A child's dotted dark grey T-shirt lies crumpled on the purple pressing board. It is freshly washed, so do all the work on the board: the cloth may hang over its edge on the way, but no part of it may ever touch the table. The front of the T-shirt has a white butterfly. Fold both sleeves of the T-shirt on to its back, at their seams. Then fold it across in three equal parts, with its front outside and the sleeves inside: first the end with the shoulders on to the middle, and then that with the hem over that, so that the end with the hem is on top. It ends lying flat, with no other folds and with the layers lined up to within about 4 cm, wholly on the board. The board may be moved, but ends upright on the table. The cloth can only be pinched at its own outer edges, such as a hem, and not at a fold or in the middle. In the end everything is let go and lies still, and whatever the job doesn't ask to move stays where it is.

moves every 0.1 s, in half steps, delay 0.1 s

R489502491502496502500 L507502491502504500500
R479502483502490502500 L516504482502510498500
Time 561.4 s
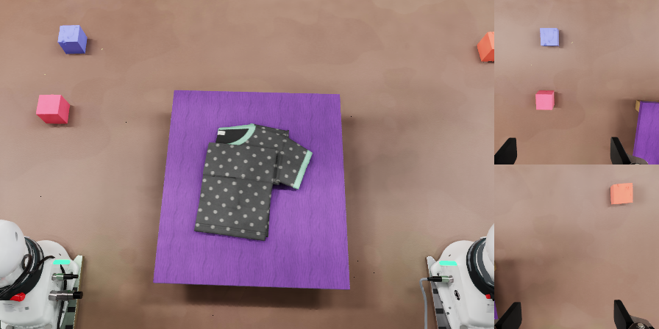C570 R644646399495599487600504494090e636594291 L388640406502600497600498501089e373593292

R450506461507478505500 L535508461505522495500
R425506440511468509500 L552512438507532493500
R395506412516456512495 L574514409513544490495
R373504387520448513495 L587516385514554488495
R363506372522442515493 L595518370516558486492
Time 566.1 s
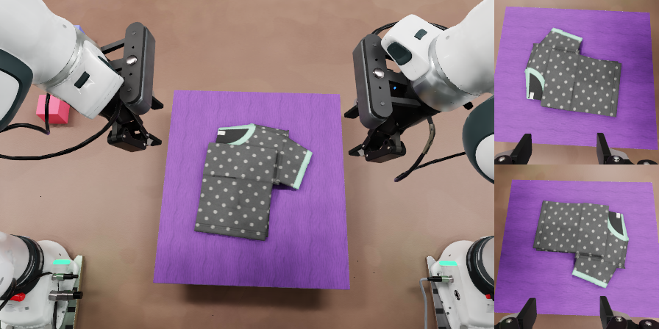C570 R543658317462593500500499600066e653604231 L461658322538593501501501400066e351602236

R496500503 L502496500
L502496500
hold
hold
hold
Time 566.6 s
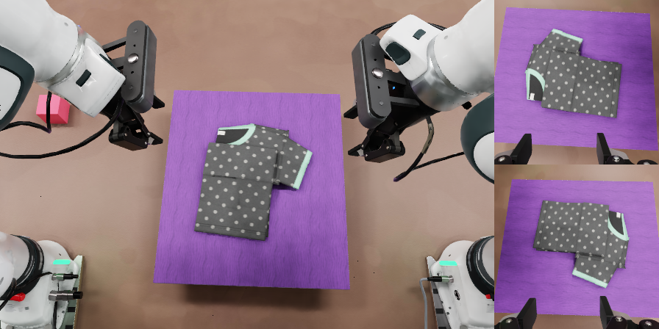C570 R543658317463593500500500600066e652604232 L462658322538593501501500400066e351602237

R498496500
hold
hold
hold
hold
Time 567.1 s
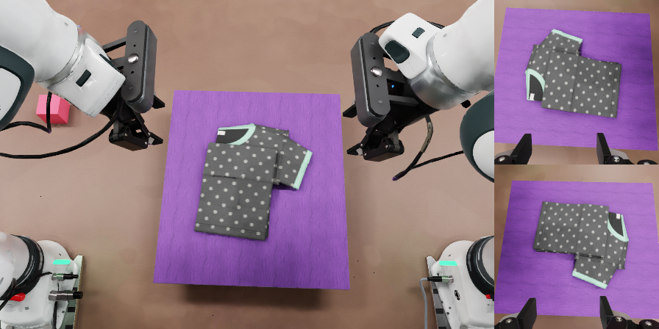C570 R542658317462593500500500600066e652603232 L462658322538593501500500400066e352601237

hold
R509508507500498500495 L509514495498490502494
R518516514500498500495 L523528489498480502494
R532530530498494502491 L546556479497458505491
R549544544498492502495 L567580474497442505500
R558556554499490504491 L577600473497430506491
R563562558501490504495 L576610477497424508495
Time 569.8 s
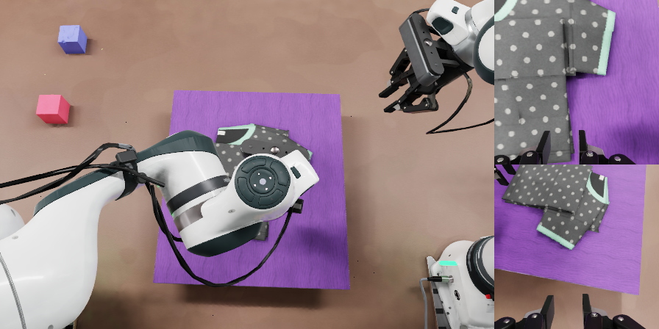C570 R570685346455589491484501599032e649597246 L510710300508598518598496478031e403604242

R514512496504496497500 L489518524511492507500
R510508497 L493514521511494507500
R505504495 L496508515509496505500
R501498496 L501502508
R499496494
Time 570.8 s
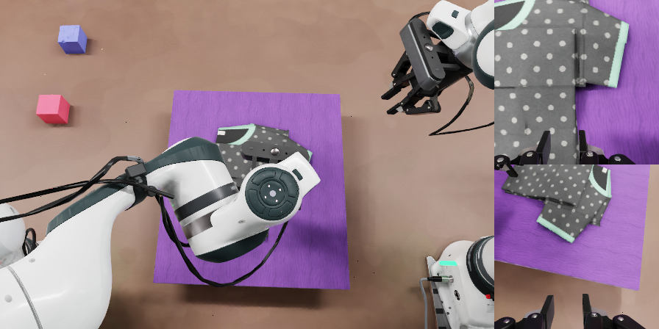C570 R572687346457590492482500598032e650597246 L509712304503597524599501483031e406608237

L497498494
L497498494
L499498494
L499500494
L499500492
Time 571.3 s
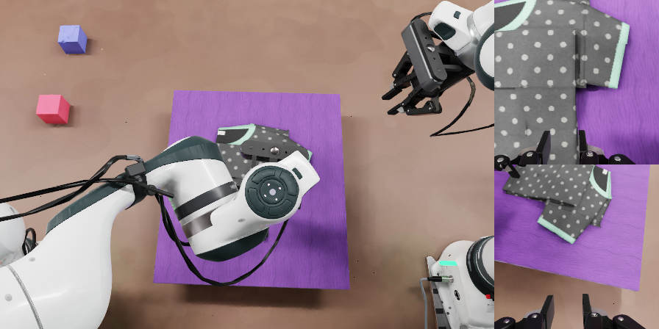C570 R572687346456590492482500598032e651597245 L509712304503597524599501483031e406608237

L499500494
L497500494
L497502496
hold
L496502501
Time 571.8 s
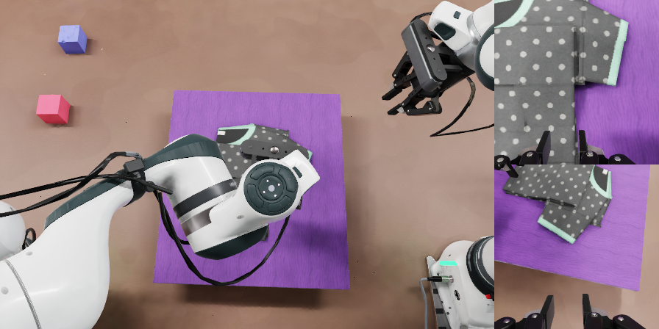C570 R572687346456590492482500598032e651597245 L509712303504597522599500483031e406607238

L496504501
L496504501
L502518512490502501500
L508532525480502503500
L513546538468502504500
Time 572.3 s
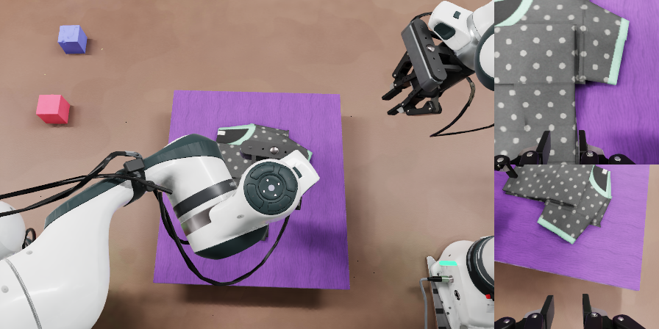C570 R572687346456590492482500598032e651597245 L509713303503598521599500483031e406607240

L521546546462500505500
L526530539466500505500
L528520526476502501500
L528518512484502500500
L524514501492502499500
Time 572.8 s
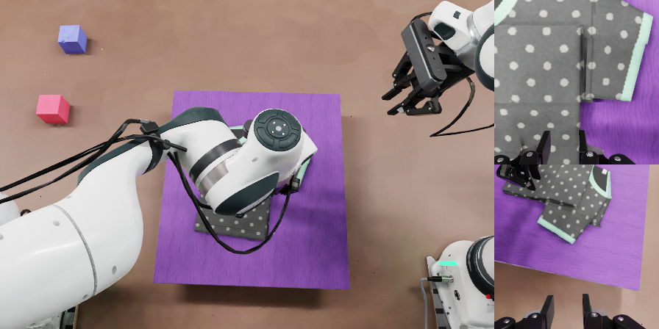C570 R572687346456590492482500598032e651597245 L509721311499600503599501484031e415608250

L520518499
L516520502
L515522508
L514520512
L514522516
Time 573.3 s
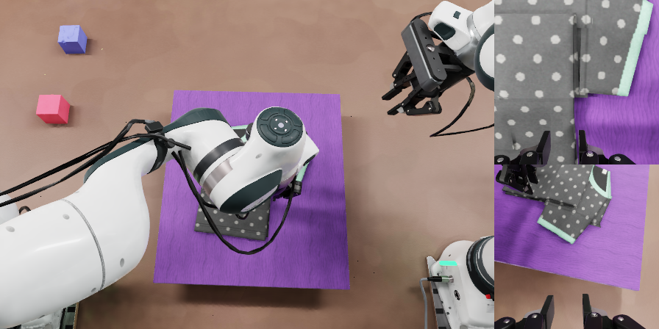C570 R572687346456590492482500598032e651597245 L510724308500600499599500483031e417608252

L515526518
L513530520
L513528522
L514526524506502499500
L516522524506502499500
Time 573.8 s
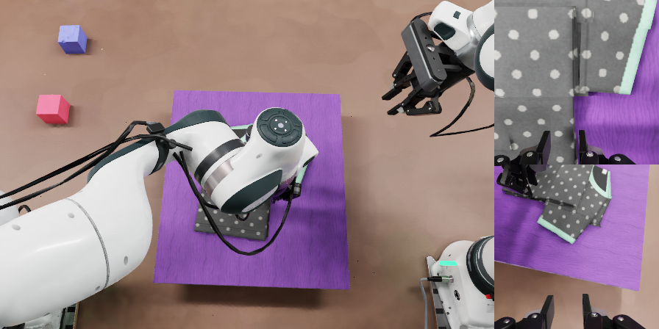C570 R572687346456590492482500598032e651597245 L510725308499600498599500483031e418609252

L515518522506502499500
L515518522506502499500
L515516522506502499500
L513514522506500499500
L512510516506500499469
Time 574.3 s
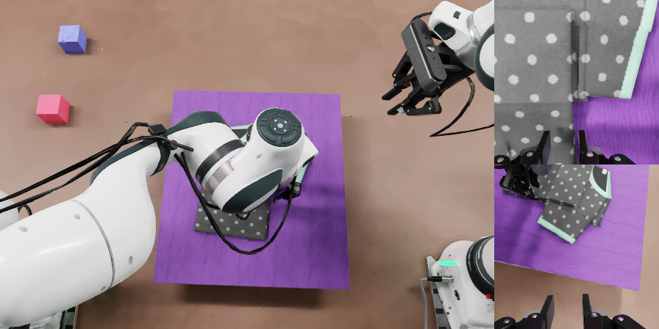C570 R572687346456590492482500598032e651597245 L510727309500600498598500483031e419610252

L509504509504500499469
L506500501502500500471
L504496497500500500486
L500494498498500500488
L497494496498500500488
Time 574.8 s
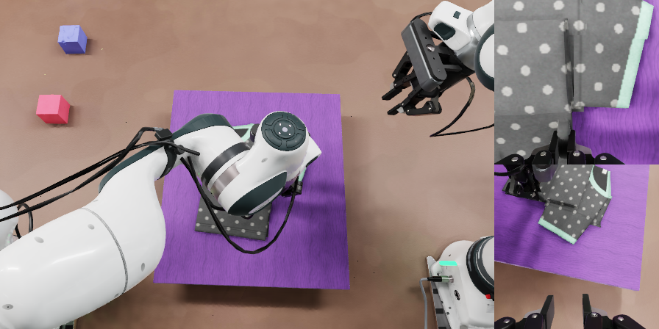C570 R572687346456590492482500598032e651597245 L512729311500600501598500482012e421612250

L495496497498500500488
L495496497
L495496497
L495496497
L495496497
L495496497
L495496497
L495496497
L497496496
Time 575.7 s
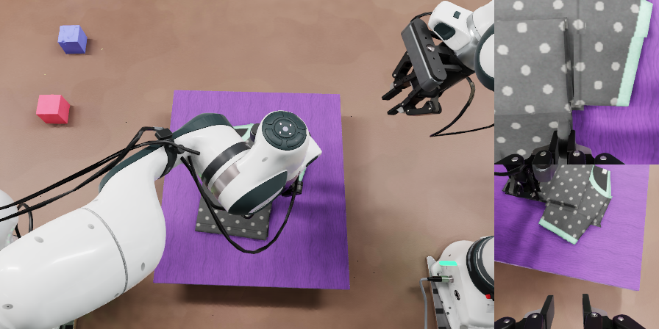C570 R572687346456590492482500598032e651597245 L512728311500600501598501482012e421612250

L497496496
L497496496
L497498496
hold
hold
L496502501
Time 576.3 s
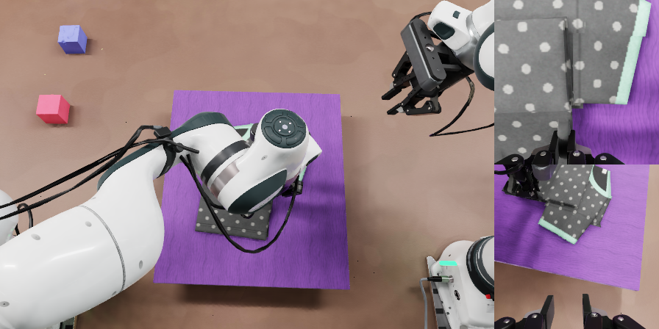C570 R572687346457590492482500598032e650597245 L512728311500600500598500482012e421612251

L496502501
L496502501
L496502501
L496502501
L496502501
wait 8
L513492492492494501490
L528484482482490503490
L552480464480490501490
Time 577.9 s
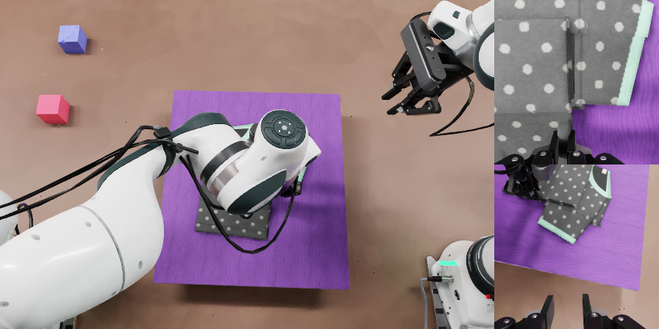C570 R572687346457590492482500598032e650597246 L512728310499600500598501482012e421612251

L578480455478488501490
L595486446480486499490
L603494441480486501490
L605502445482486503490
L606512449484486504490
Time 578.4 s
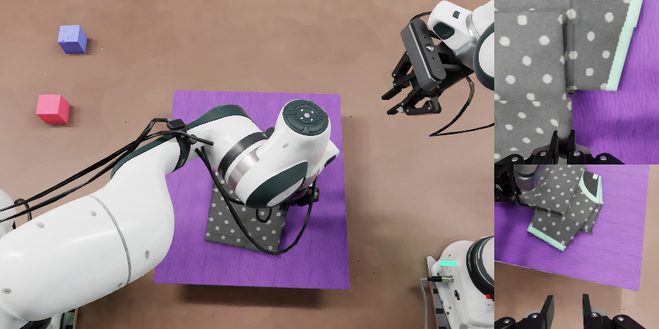C570 R572687346457590492482500598032e650597246 L521722301500599487599498485012e424613254

L606518453487486506490
L608522452487488506490
L587500461489490493490
L565478471489492479490
L536464481490492471490
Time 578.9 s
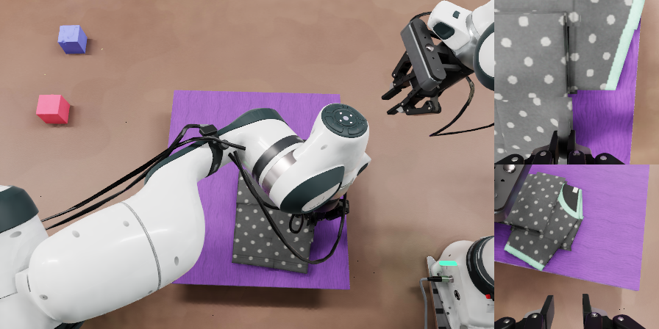C570 R572687346457590492482500598032e650597246 L535720292501598480599496489012e430619256

L514452488489494467490
L500464488490496475490
L494478485490496483490
L498494484491496491490
L504502487493498493490
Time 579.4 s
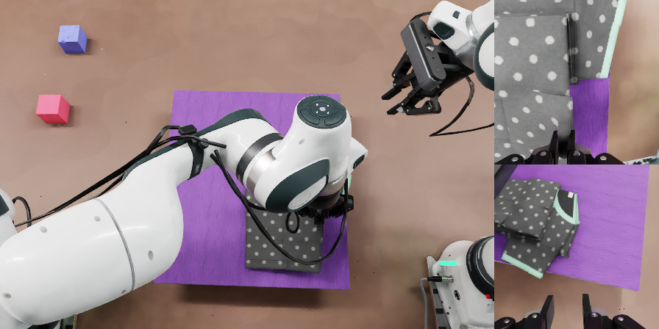C570 R572687346457590492482500598032e650597246 L537713292514597478598484492012e425614255

L511508490495498495490
L513508490495498495490
L511506492
L510506497
L506504501
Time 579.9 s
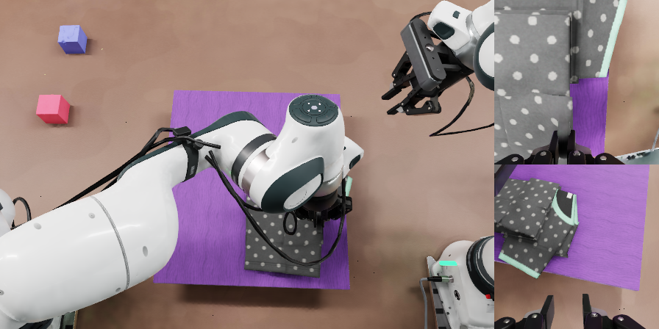C570 R572687346457590492482500598032e650597246 L537713290517595476598481493012e424613255

L506504503
L505506503
L505506503
L503504504
L503504504
L505500503
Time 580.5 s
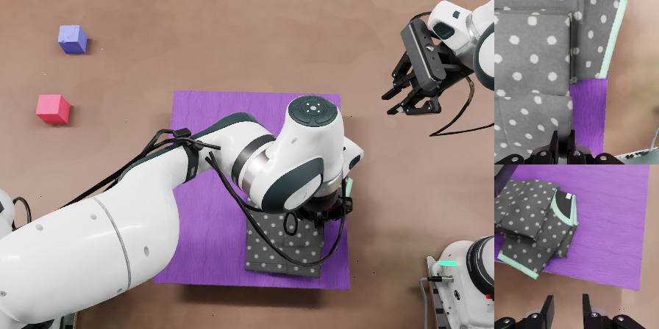C570 R572687346457590492482500598032e650597246 L537714290517595475598481493012e424613255

L505498503
L504498501
L504496501
L504496501
L502498502
hold
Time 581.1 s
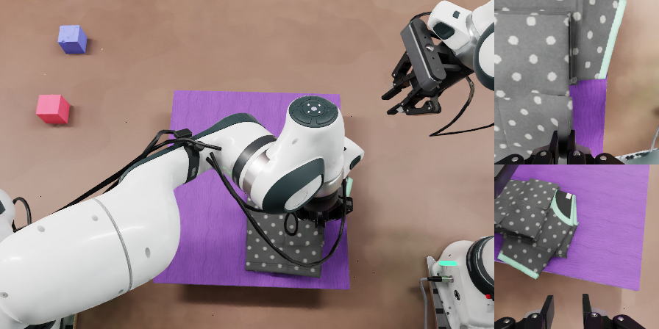C570 R572687346457590492482500598032e650597246 L538714290517595476598480493012e424613255

hold
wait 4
L486478500499500490490
L472458502497500480490
L452436501498500468490
L424420490492500459490
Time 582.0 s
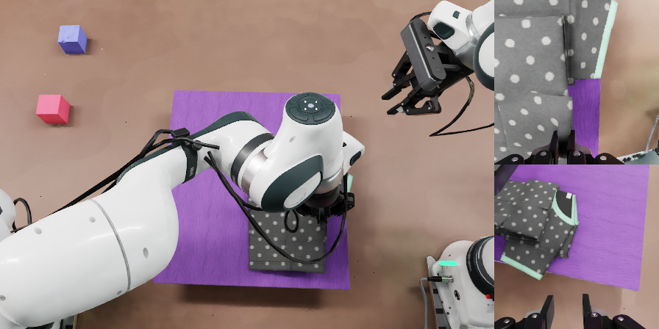C570 R572687346457590492482500598032e650597246 L539711293522595478597476493012e421612255

L398418478488502457490
L380426468482504460490
L389462457480508473490
L389486445475510483490
L410500436476510487490
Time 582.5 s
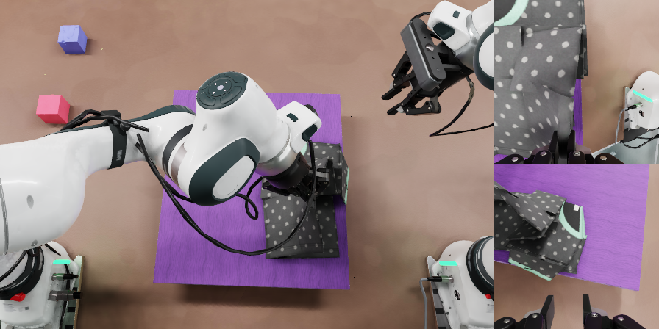C570 R572687346457590492482500598032e650597246 L529695300544588484589454493012e398596266

L410482438480508485490e345498704
L405464441482508484490
L392450449486508486490
L385450458490506487490
L379454460492506487490
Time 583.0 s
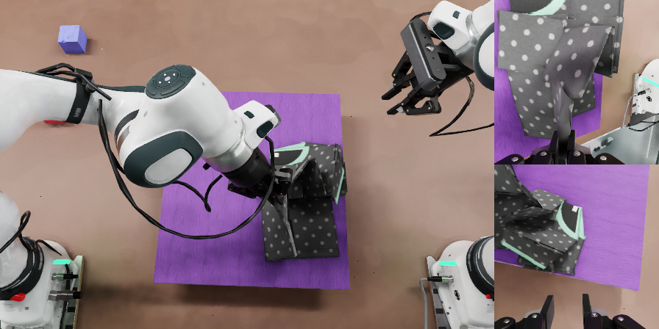C570 R572687346457590492482500598032e650597246 L513694298546586477587452495012e375594293

L375468459494506489490
L371478460497506490490
L371488460497506496490
L371496460498506502490
L376506463501506506490
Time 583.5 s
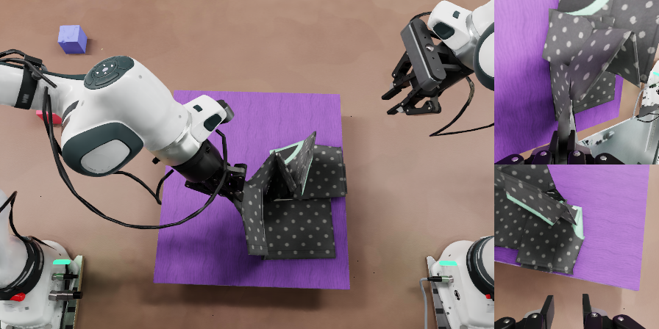C570 R572687346457590492482500598032e650597246 L492693299546585475587452497012e353597298

L382516466503506508490
L391530469503506510490
L395542470506506511490
L409552472506504513490
L420558475508504513490
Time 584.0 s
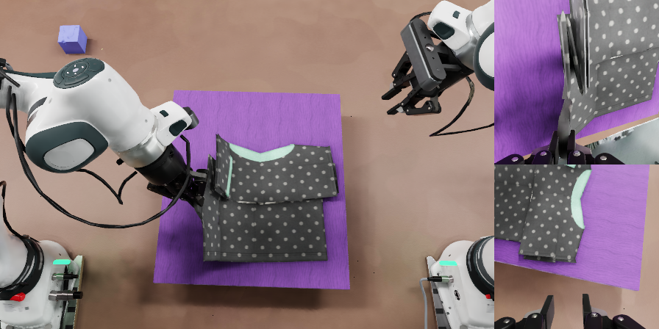C570 R572687346457590492482500598032e650597246 L473701299536589472592461497012e340601296

L436562475510504513490
L448566477510504515490
L463564481510504513490e517494504
L476564487512504512490e533488507
L488546490511504509490
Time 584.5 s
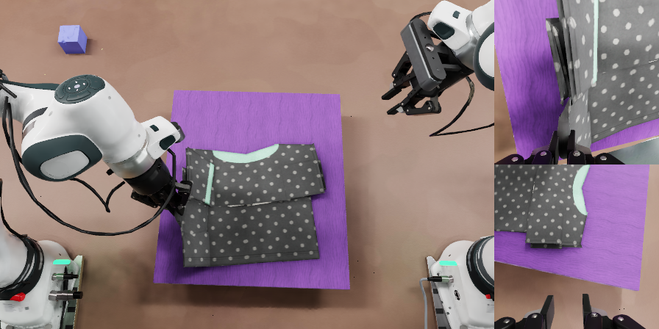C570 R572687346457590492482500598032e650597246 L462713297527592471596471497012e339601295

L500528486511506505490
L506514485512506500490
L502514484510506501490
L500514486510506501490
L500514486510506501490
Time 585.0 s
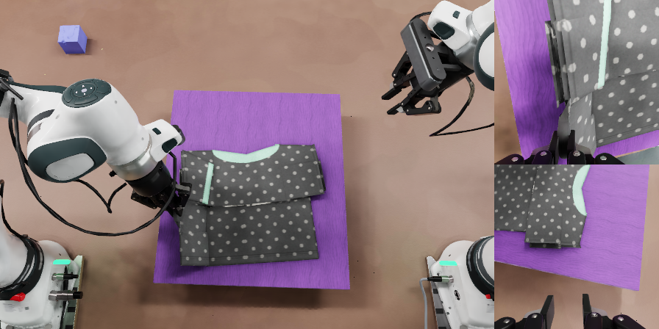C570 R572687346457590492482500598032e650597246 L461716297525593472596473497012e341600295

L500514486510504501490
L496514488506504501490
L493514491
L491512495
L491512495
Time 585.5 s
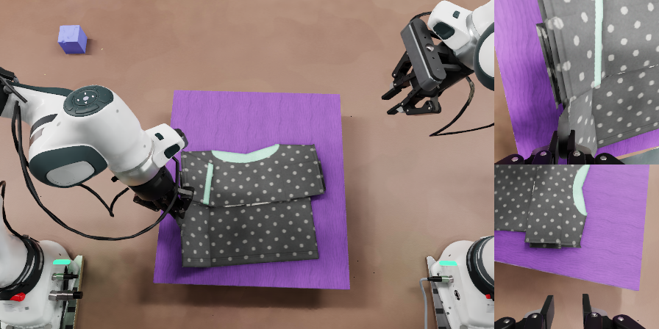C570 R572687346457590492482500598032e650597246 L462716296525593474596473494012e342600296

L491512495
L483520496
L475528495
L469532496
L463538495
L463536495503502504517
L461534495501502506517
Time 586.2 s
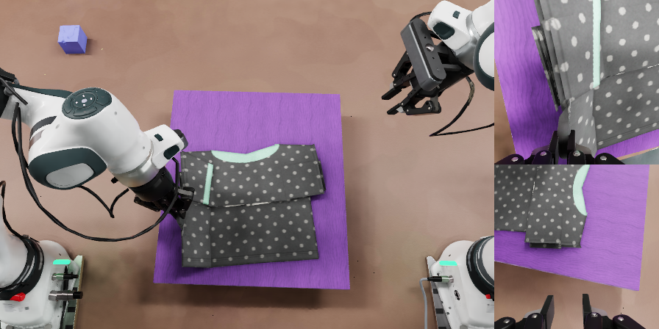C570 R572687346457590492482500598032e650597246 L463717296526593475596472494012e342600296

L461532495501502506517
L471522498501500504508
L490502503
L499492508
L503490506
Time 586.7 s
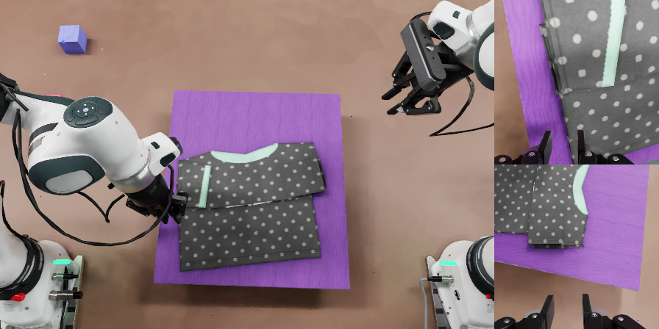C570 R572687346457590492482500598032e650597246 L457722295521594475597476494028e343599295

L503490504
L502490498
L501492496
L501494494
L501472494
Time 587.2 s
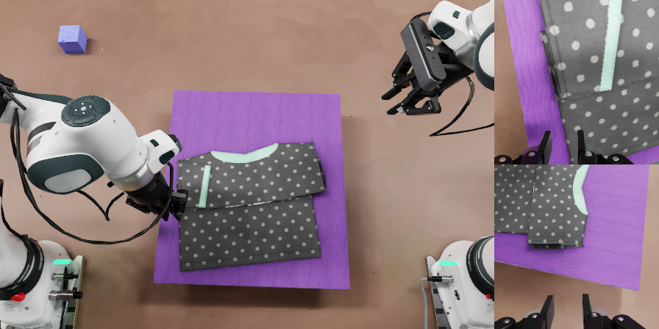C570 R572687346457590492482500598032e650597246 L458722296522595476597476494028e342599294

L499450494
R488506498500502498500 L499436510502508498500
R473514498499504496500 L500428526504514497500
R453524496499512492500 L503436552514536496500
R437534497500518488500 L505450568524556497500
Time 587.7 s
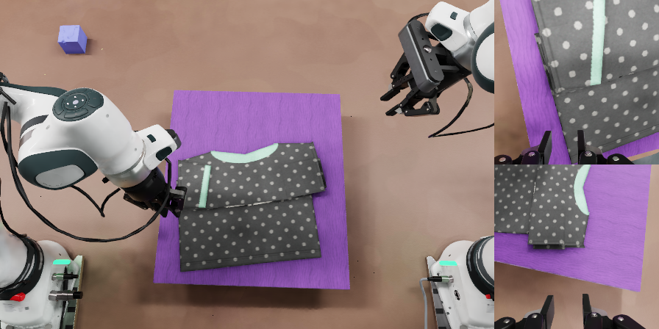C570 R570687345458590492482500598032e650597245 L458715298523595478596474488028e337601294

R419546499500524486500 L507464582530570498500
R407556499498524486500 L509476592532574500500e519502534
R399562502496524486500 L511482595534578499500e524502539
R395566503496524486500 L516484597534578499500
R392564505496524486500 L517484595535580501500
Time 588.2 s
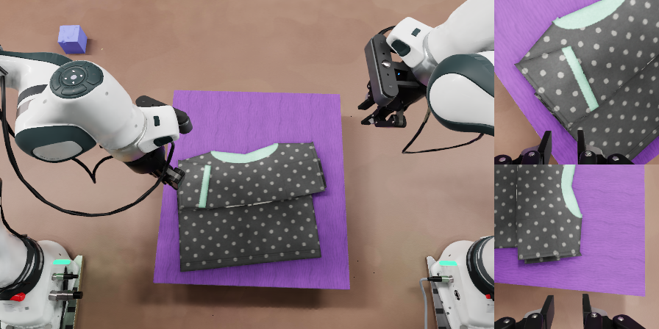C570 R559692342466594499495499600032e644596247 L459709314521597490580477444028e335603296

R388558506496524486500 L518484596535578501500
R388556508496524486500 L518486596535578501500
R391554511496522486500 L518486598535576501500
R409548515496518488500 L515490581529560502500
R428540518497514490500 L515492563523546503500
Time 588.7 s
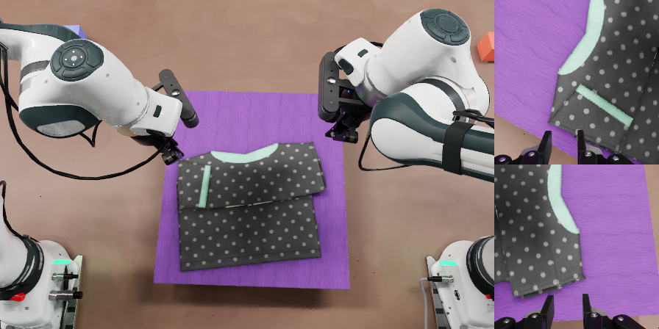C570 R542701339474597503510499600032e635593256 L460706331522597502543492410028e336604300

R450528521497508494500 L515496536512528502500
R467520523 L515498518506516503500
R477514521 L514500510503510504500
R482512519 L513500508503506504500
R482510517 L511500509
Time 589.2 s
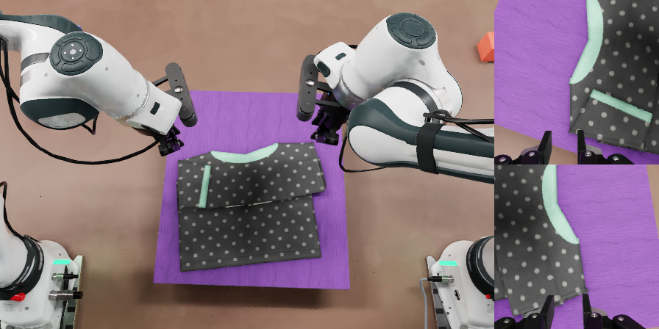C570 R537704340477597502514501599032e629592262 L461705336523597506529499404028e336604302

R482512515 L512500510
R482512513 L510502511
R485512508 L505504509
R490508503 L501504508
R494504501 L497504505
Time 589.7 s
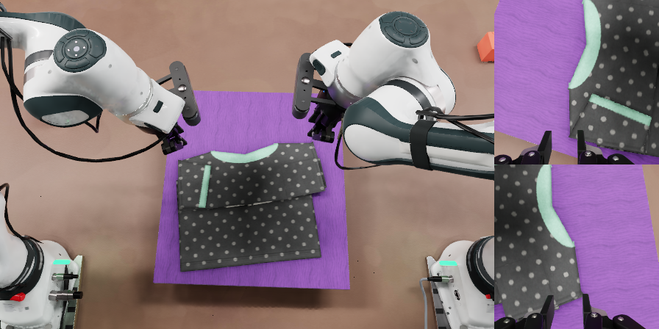C570 R535705342478597503515500599032e628592264 L463705337523597506527499404028e337604303

L496504503
R501494496 L496502501
R503494495
R505494495
R505494495 L499498496
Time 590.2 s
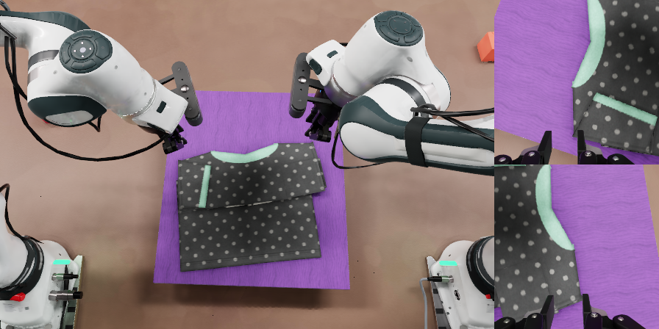C570 R534706342478597502514501599032e627592266 L462705338521597507527501404028e339603303

R506494497 L499498496
R506494497
R508496497
R508496499
R508496497
R508498497
R508500497
R508502497
R508504497
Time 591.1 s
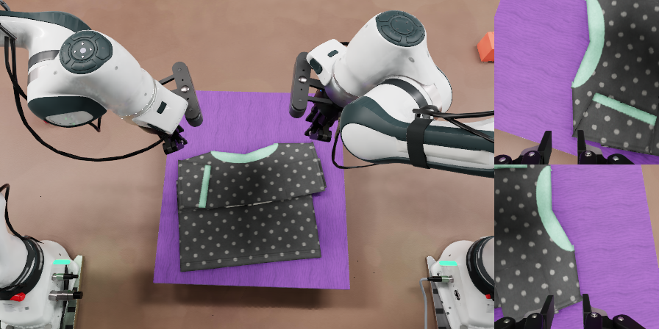C570 R534705342477597503514500599032e627592265 L462705337521597507527501404028e339603302

R506502497
R502502498
hold
L499500496
L499500496
R488516504500498500500 L508518497
R478534505500494500500 L518534497
R461558510500490500500 L530560498
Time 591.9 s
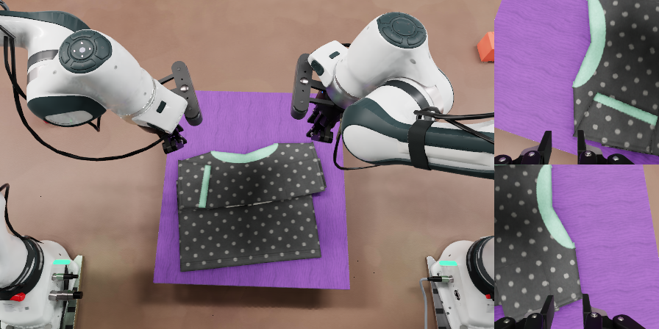C570 R535705342478597503514500599032e627592266 L462705338521597507527501404028e340603303

R446582516500486500500 L545582502
R442586518498486500500 L545580504
R436592521496486501500 L546580508502498502500
R433586524496486503500 L544572510505498503500
R433574524497486505500 L540564515506498503500
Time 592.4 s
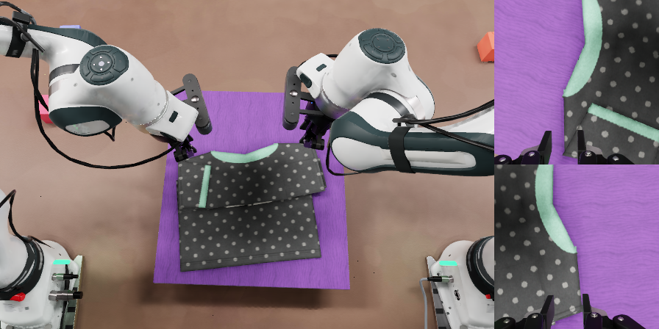C570 R531716342479598503509499600032e623593273 L467717336523597504528497404028e349601305

R438566521497488505500 L535556519506500503500
R448558517499490504500 L529546522508500503500
R456542514499492504500 L523532523508502501500
R463538511499494504500 L517526522508502501500
R467534511498494502500 L513522518508504501500
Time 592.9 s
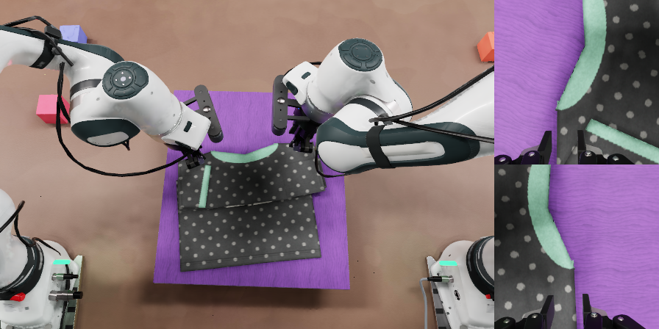C570 R526725344479598502505499600032e617594283 L471726336522597504530497405028e362598305

R469534510 L510522517506504501500
R469530510 L510518515506504501500
R469532510 L510518515506504501500
R469532510 L510518515508504501500
R469536510 L510520515508504501500
